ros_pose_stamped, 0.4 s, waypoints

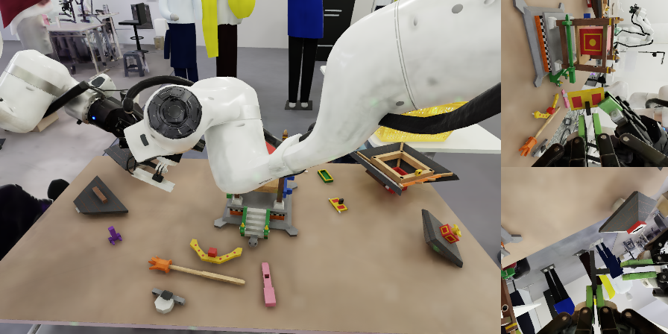R 496 208 236, 79 26 -56, -1 91 40, 6. L 507 270 226, -22 -90 -37, 6 -39 92, 12. Camera -101 18 577, 82 1 -57, 3 -100 2
right_pose: {position: {x: 0.4962, y: 0.2084, z: 0.2356}, orientation: {x: 0.087, y: 0.880, z: 0.188, w: 0.428}}
right_gripper: {position: 0.0057}
left_pose: {position: {x: 0.5074, y: 0.2697, z: 0.2263}, orientation: {x: 0.826, y: -0.036, z: -0.107, w: 0.553}}
left_gripper: {position: 0.0121}

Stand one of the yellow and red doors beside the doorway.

right_pose: {position: {x: 0.4201, y: 0.0699, z: 0.2333}, orientation: {x: -0.032, y: 0.887, z: 0.126, w: 0.442}}
right_gripper: {position: 0.0000}
left_pose: {position: {x: 0.5083, y: 0.2760, z: 0.2290}, orientation: {x: 0.825, y: -0.038, z: -0.110, w: 0.552}}
left_gripper: {position: 0.0124}
